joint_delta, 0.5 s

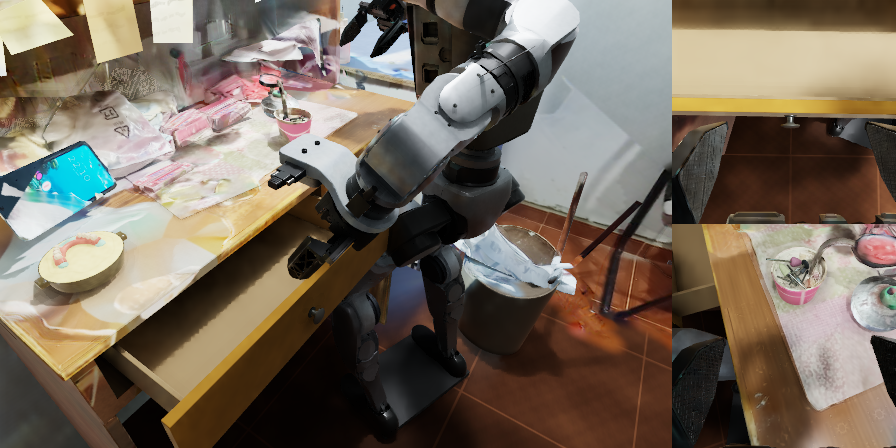R joints -52 -43 37 -36 52 58 29, 193 46 252, -3 81 -58, 100 3 0, 82. L joints 65 5 65 3 -20 6 -70, -127 357 163, 51 18 -84, 34 -94 1, 80. Camera -422 548 467, 63 -47 -62, -59 -81 0

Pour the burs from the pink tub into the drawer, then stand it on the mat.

R518460449468544518492501 L500500500500500500500502
